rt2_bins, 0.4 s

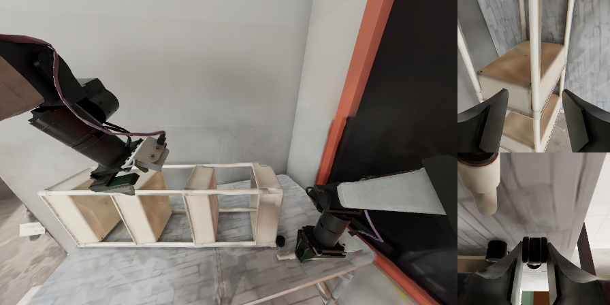R 291 -187 26, -1 15 -99, -99 -11 0, 26. L 275 274 322, 41 -25 -88, -91 -2 -42, 64. Camera 19 11 506, 92 10 -39, 8 -100 -4

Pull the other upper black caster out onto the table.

0 128 128 128 128 128 128 255 128 128 128 128 128 128 65
